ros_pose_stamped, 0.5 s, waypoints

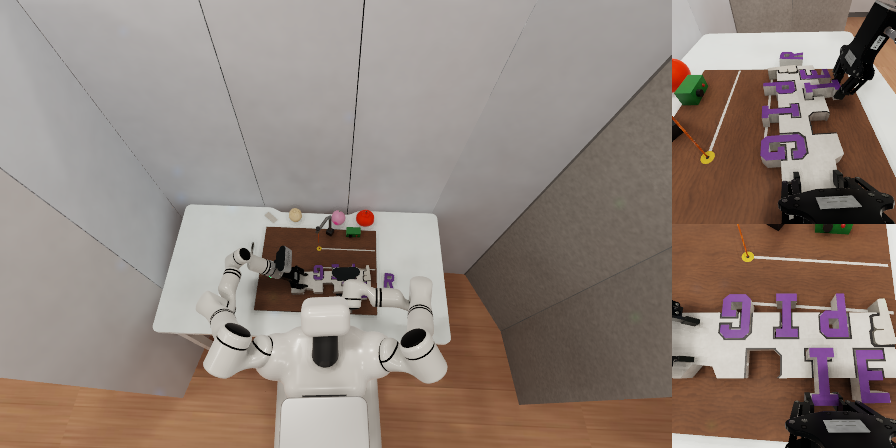R 281 -67 53, 27 2 -96, 6 -100 0, 30. L 347 109 57, 4 -65 -76, -100 -5 -1, 44. Camera -140 -18 1452, 48 0 -88, 3 -100 1
right_pose: {position: {x: 0.2813, y: -0.0668, z: 0.0527}, orientation: {x: -0.991, y: -0.028, z: -0.134, w: 0.005}}
right_gripper: {position: 0.0299}
left_pose: {position: {x: 0.3469, y: 0.1087, z: 0.0567}, orientation: {x: 0.677, y: -0.648, z: 0.255, w: 0.239}}
left_gripper: {position: 0.0444}

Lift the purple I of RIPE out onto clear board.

right_pose: {position: {x: 0.2814, y: -0.0660, z: 0.0678}, orientation: {x: -0.990, y: -0.027, z: -0.135, w: 0.005}}
right_gripper: {position: 0.0185}
left_pose: {position: {x: 0.3444, y: 0.1122, z: 0.0509}, orientation: {x: 0.679, y: -0.650, z: 0.248, w: 0.235}}
left_gripper: {position: 0.0439}
